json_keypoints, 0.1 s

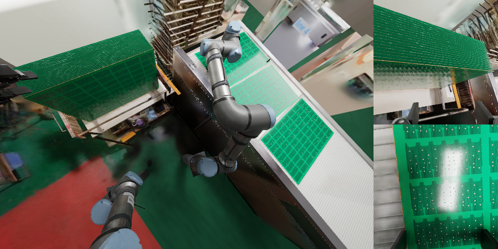R 680 -615 1, 1 -4 -100, 22 -98 4, 88. L 516 241 319, 61 -42 -67, 9 -80 59, 71. Camera 182 -100 674, 18 -23 -96, -32 -93 16
{"right": {"points": [678.6, -610.5, 120.6, 668.5, -562.6, -1.5, 691.8, -667.5, 2.8]}, "left": {"points": [442.6, 291.6, 399.5, 520.3, 204.5, 346.1, 512.0, 277.0, 292.5]}}

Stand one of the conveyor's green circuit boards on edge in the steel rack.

{"right": {"points": [680.0, -616.1, 121.6, 669.7, -568.3, -0.5, 693.0, -673.2, 3.8]}, "left": {"points": [442.6, 291.7, 399.5, 520.2, 204.7, 346.1, 511.9, 277.0, 292.7]}}
